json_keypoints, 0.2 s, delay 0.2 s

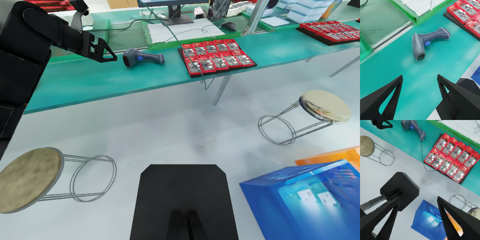R 482 -139 329, 21 31 -93, 72 -69 -6, 79. L 618 303 96, 60 -29 -74, -44 -90 0, 74. Base. Camera 217 25 305, 50 0 -87, 0 -100 0
{"right": {"points": [456.9, -175.5, 440.5, 446.7, -104.6, 332.3, 518.2, -173.1, 326.1]}, "left": {"points": [545.9, 338.1, 185.3, 597.7, 261.0, 95.9, 638.6, 345.5, 96.1]}, "base": [0.0, 0.0, 0.000]}

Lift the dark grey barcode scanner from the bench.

{"right": {"points": [457.0, -175.6, 440.5, 446.4, -104.4, 332.3, 518.4, -173.5, 326.0]}, "left": {"points": [545.9, 337.9, 185.3, 597.3, 260.2, 95.9, 638.9, 345.8, 96.1]}, "base": [12.9, -15.3, 0.022]}
